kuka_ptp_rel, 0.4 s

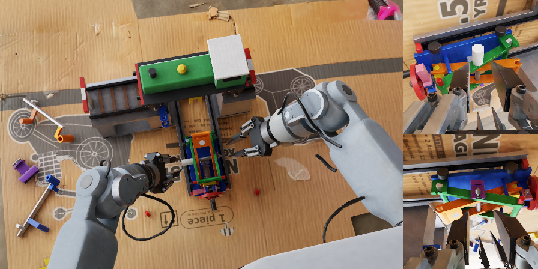R joints -61 69 12 86 151 8 70, 357 -64 113, 4 61 -79, -100 6 0, 28. L joints 71 -66 -9 -95 -137 -4 -54, 352 70 98, 25 -50 -83, 95 -4 30, 24. Camera 110 65 1206, 26 -6 -96, -22 -98 0

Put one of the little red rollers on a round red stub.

R: PTP_REL {A1 -4.75, A2 -2.99, A3 1.78, A4 3.89, A5 0.45, A6 -0.63, A7 -0.93}
R: GRIP(62.3)
L: PTP_REL {A1 4.14, A2 3.49, A3 0.84, A4 -5.23, A5 3.62, A6 4.74, A7 5.28}
L: GRIP(93.3)
